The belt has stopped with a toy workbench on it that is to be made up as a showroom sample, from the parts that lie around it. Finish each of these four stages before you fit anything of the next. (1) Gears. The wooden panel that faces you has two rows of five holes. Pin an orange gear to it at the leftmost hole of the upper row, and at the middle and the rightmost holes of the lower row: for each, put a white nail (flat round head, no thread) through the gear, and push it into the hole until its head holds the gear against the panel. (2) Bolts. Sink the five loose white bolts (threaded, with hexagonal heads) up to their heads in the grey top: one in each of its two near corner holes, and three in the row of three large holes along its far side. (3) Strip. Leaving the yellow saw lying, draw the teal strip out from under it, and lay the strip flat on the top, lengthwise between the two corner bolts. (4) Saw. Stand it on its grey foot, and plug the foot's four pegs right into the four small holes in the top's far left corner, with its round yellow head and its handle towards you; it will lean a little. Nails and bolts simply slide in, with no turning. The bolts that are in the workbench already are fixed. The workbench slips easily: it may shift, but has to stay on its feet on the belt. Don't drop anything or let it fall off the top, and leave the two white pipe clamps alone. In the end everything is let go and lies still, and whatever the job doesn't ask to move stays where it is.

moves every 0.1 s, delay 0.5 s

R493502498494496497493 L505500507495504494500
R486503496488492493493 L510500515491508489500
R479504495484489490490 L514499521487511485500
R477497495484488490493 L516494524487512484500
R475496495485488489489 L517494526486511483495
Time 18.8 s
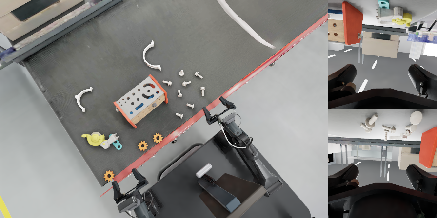C576 R566724313449518584415505448086 L456714224448508585416512447086

R475497495485488489492 L517496527485510483495
R474499494485488488489 L519499528484509484494
R473501494485488487493 L520500528483508485500
R472503493486488486490 L521503529481507487500
R471505492486488485493 L521505529480506489500
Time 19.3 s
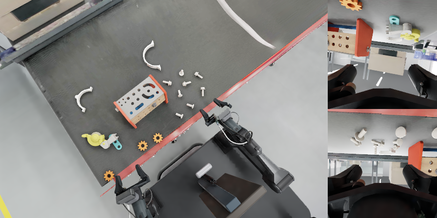C576 R560728311443540572422503437072 L460717229460529587412516454086

R472507491488489485489 L521508528480505491495
R476507491490490487493 L520508525482504493495
R481505493492492489500 L517507520485503495500
R486503494494494491500 L513505515488502497500
R488502494495495492500 L511505511490501499500
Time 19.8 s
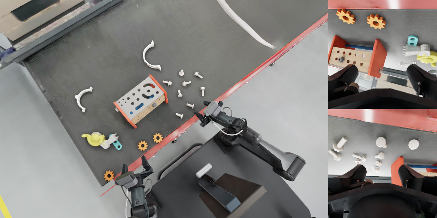C576 R550731307442565550435501424056 L468719240480558579411524460080

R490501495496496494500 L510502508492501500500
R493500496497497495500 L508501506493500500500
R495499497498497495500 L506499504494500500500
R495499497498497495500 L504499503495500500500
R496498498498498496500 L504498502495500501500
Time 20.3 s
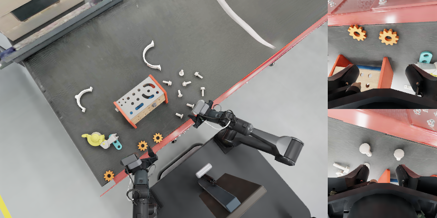C576 R541736303449579534444500417048 L475725250490577564412523459077

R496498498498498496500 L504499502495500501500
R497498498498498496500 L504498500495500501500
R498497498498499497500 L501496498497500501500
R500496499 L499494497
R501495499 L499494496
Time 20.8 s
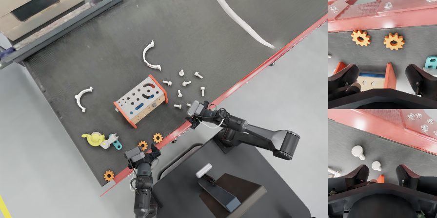C576 R538738302453584528448500414048 L479727253492582557411520458077

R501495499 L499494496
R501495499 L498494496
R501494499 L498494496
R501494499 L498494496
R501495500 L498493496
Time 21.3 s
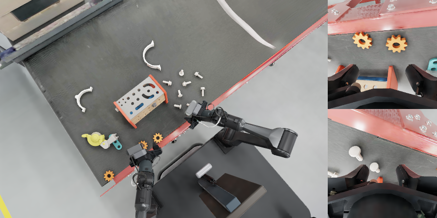C576 R537739301455586526449499414048 L480728255492584554411519458077

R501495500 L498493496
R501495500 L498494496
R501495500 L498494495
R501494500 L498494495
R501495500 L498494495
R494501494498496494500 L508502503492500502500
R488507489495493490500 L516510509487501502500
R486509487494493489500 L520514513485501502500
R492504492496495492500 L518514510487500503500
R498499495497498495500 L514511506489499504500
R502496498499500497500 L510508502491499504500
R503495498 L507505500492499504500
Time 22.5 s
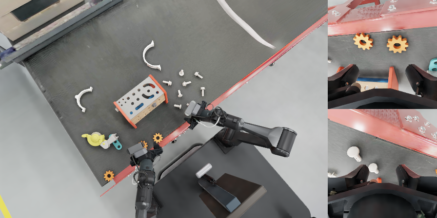C576 R536740300457587523451499413048 L482729256492586551411517458077

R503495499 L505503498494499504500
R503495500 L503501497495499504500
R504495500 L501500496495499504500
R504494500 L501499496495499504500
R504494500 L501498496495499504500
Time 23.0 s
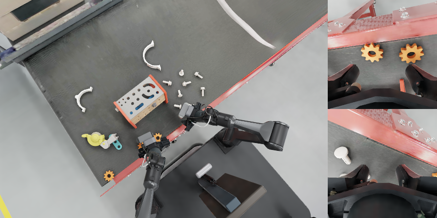C576 R532743298462591517456499410048 L490736261491593537410508457077

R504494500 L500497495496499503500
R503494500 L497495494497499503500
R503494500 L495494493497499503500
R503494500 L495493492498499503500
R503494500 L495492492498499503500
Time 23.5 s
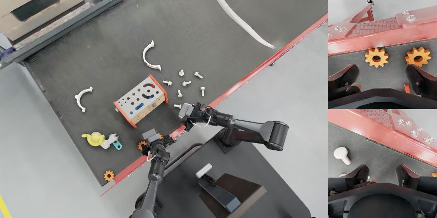C576 R532743298462591517456499410048 L493740263489594532410503457077

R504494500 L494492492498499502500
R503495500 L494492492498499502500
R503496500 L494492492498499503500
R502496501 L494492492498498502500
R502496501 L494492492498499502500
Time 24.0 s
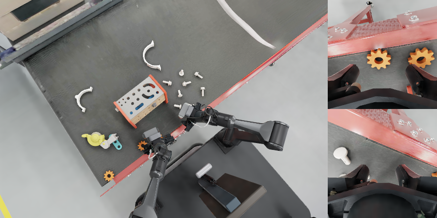C576 R532743298463591517455499410048 L494741264488595530410502457077

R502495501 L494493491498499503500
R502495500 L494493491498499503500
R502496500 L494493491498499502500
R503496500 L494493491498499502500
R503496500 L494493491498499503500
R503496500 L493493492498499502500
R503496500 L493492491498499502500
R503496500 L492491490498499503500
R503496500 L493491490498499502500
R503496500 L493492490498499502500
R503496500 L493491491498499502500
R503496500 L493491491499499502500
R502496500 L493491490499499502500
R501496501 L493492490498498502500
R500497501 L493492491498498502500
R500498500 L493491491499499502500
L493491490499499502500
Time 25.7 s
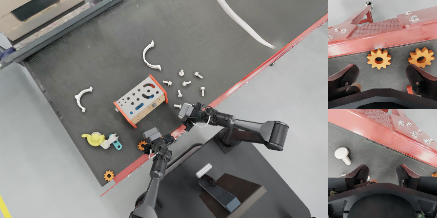C576 R533743297464592517456499410048 L494741264488595530409502458077

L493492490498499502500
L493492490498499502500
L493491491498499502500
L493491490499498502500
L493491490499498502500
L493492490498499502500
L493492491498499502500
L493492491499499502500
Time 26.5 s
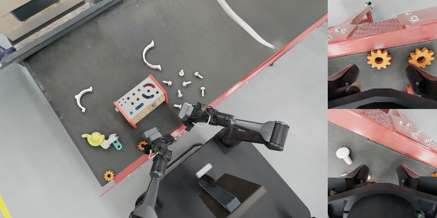C576 R533742297464592517456499410048 L494741264488595530409502458077

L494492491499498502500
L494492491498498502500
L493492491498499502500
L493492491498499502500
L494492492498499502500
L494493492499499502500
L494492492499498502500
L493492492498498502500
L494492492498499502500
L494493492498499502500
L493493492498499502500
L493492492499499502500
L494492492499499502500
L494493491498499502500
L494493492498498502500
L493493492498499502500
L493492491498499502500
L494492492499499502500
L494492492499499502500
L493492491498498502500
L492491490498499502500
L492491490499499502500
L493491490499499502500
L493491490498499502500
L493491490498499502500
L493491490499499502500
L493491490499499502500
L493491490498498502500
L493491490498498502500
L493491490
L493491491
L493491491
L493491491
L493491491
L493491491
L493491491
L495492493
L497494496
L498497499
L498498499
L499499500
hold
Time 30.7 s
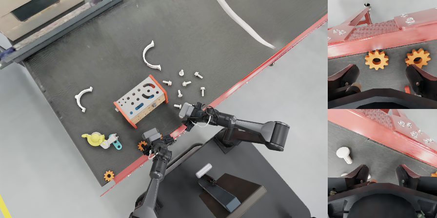C576 R533742297464592517456500410048 L493740262487595528410500457077

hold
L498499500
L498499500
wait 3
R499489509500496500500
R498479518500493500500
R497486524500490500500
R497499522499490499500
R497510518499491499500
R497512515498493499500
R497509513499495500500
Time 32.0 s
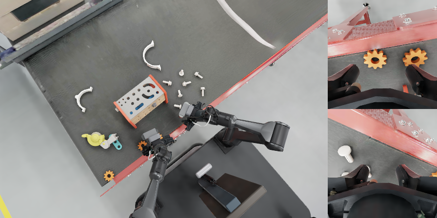C576 R533740299464592517457500410048 L493739262486595528410499456077

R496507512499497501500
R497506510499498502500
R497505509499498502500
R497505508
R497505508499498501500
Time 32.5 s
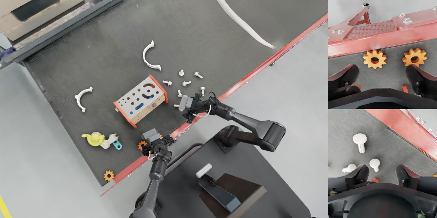C576 R532739307463592512469500405048 L493739262486595528410499456077

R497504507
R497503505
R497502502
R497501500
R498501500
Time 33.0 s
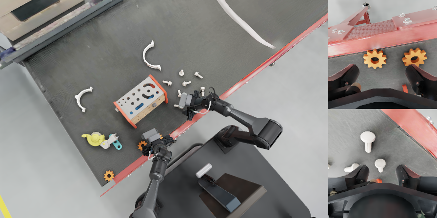C576 R532741311462592511473501404048 L493739262486595528410499456077

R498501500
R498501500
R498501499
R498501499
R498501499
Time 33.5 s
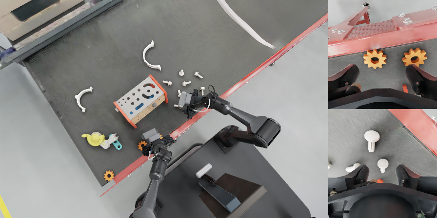C576 R532742313462592511474501403048 L493739262486595528410499456077

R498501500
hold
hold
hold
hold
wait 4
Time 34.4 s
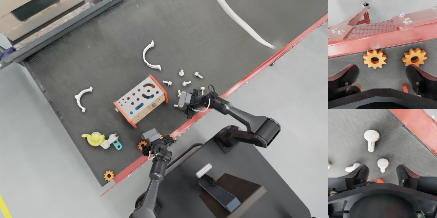C576 R532742313462592510474500403048 L493739262486595528410499456077

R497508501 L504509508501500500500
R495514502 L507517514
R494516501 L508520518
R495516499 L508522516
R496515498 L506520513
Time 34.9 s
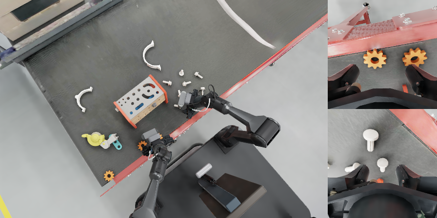C576 R531742313461592510473499404048 L493739262486595528410499456077

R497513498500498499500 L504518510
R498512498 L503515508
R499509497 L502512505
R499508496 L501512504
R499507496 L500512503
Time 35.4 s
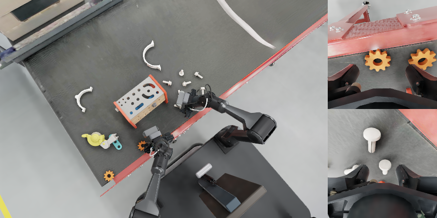C576 R529746315461592511472499404048 L493745266485595528411499455077

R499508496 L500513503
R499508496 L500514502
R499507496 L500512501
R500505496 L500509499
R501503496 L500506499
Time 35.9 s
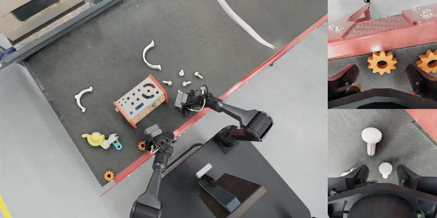C576 R528750315461592511473500404048 L494749269485595529410499456077

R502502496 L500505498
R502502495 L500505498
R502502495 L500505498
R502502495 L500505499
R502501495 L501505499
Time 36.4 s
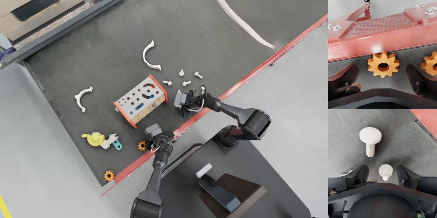C576 R527752316461592511473500404048 L494751270485595529410499456077

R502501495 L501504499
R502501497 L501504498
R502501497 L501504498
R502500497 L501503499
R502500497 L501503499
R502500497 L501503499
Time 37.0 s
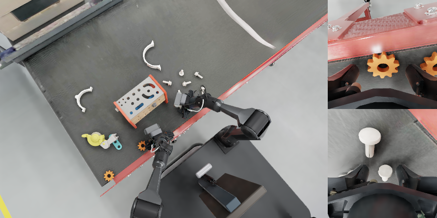C576 R527752315461592510473500404048 L494752270485595529410500456077

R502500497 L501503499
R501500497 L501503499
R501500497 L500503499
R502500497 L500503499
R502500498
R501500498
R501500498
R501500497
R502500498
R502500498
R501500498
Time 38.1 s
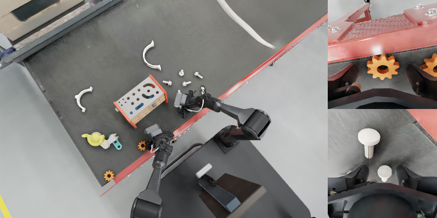C576 R527752315462592510473500404048 L494752269486595529410500456077

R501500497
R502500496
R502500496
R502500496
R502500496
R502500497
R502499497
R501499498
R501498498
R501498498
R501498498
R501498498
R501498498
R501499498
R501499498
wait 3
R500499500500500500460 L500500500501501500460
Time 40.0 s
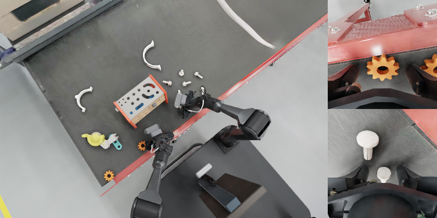C576 R527752315462592510474499404048 L494753269486595529410500456077

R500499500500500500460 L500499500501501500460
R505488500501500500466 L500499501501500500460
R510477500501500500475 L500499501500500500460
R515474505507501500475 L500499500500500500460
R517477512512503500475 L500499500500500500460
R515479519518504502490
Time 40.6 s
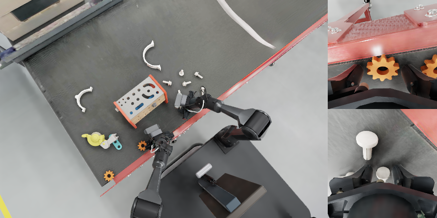C576 R527752314462592510474500403030 L494753269486595529410500457058

R512481523521504504490
R505477524523503507490
R498472524524501509490
R491467521524499512490
R486463518523497514490
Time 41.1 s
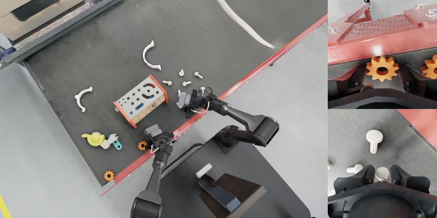C576 R532744315461590518473507404025 L494753269486595529410500457054

R481460513522495516490
R477457509521492517490
R472456502519489518490
R468455497518487518490
R465456490516484518490 L501487495
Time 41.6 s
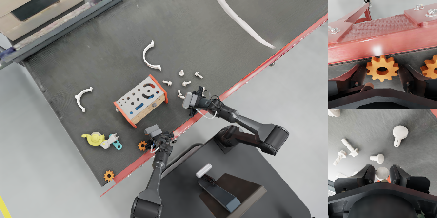C576 R535736323455578543468531411025 L494753269486595529410500457054

R464456485515482518490 L502476490500499499490
R463459478512480517490 L499474480497497494490
R463462472509478517490 L497477472495495489490
R471472476505482513490 L498486478495496490490
R471476472503480511490 L498489477495495487490
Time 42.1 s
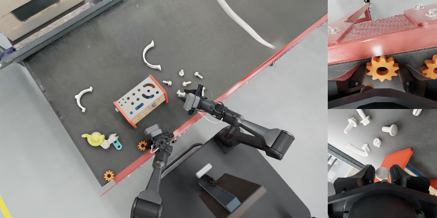C576 R528723324437557554469545416025 L494753269486595529410500457054

R471479467501479510490 L499489475495495483490
R476483473500483508490 L501492480496496486490
R475487470499481507490 L505488485498497484490
R474491466497479505490 L509484489500496481490
R473495459495476503490 L512476495503496477490
